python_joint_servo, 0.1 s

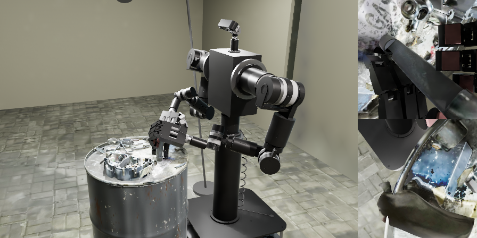R joints 107 -104 -112 -106 -156 -70 149, 336 -76 48, -39 70 -60, 83 -2 -55, 117, tips -36 85 167, 66 209 226, 67 236 200, 62 256 169. L joints 77 95 120 90 119 -13 27, 467 50 165, 12 -94 31, -95 -1 33, 28, tips -23 -98 158, -23 -147 161, -41 -142 118, -40 -161 92. Camera 947 1677 872, -32 -88 -34, -94 34 0
right.servo_j([1.869, -1.812, -1.952, -1.852, -2.731, -1.222, 2.601])
right.gripper.move(0.117)
right.move_thumb(-0.036, 0.085, 0.167)
right.move_index(0.066, 0.209, 0.226)
right.move_middle(0.067, 0.236, 0.200)
right.move_ring(0.062, 0.256, 0.169)
left.servo_j([1.350, 1.654, 2.099, 1.578, 2.074, -0.228, 0.470])
left.gripper.move(0.028)
left.move_thumb(-0.023, -0.098, 0.158)
left.move_index(-0.023, -0.147, 0.161)
left.move_middle(-0.041, -0.142, 0.118)
left.move_ring(-0.040, -0.161, 0.092)

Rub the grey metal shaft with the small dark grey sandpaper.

right.servo_j([1.876, -1.811, -1.949, -1.848, -2.728, -1.223, 2.601])
right.move_middle(0.066, 0.236, 0.200)
left.servo_j([1.345, 1.647, 2.101, 1.579, 2.071, -0.222, 0.464])
left.gripper.move(0.027)
left.move_thumb(-0.023, -0.098, 0.157)
left.move_ring(-0.040, -0.161, 0.093)
